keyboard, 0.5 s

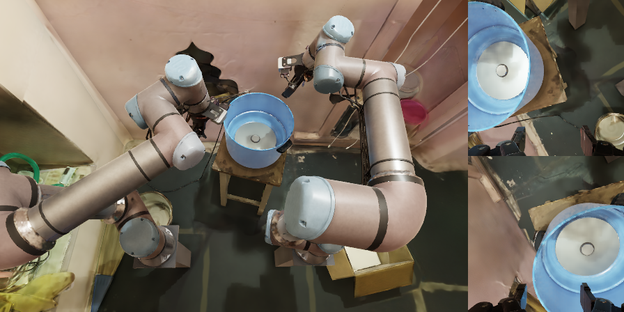R 218 709 659, -22 95 21, -53 6 -85, 62. L -78 708 479, 11 98 16, -54 19 -82, 63. Camera 1049, 1 89 46, 100 -1 0

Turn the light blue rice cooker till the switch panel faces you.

R> a62 f31 w47 k3 q20 l3 x11 L> d112 f32 s12 k9 q21 l9 x12
